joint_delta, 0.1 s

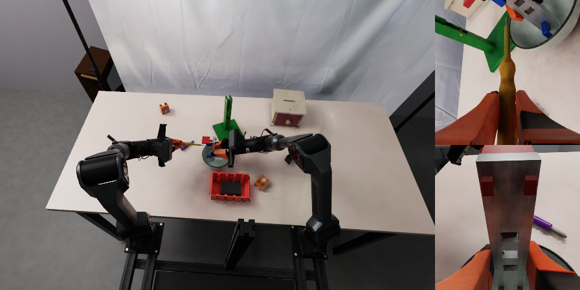R joints 25 127 -64 -79 -60 34, 328 55 98, 3 94 -35, 100 -3 0, 28. L joints 15 95 -37 98 -55 13, 329 203 137, 48 -70 -53, -71 5 -71, 15. Camera -193 48 943, 54 0 -84, 2 -100 2

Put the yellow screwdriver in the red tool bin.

R500500500500500500472 L482494510483511503485
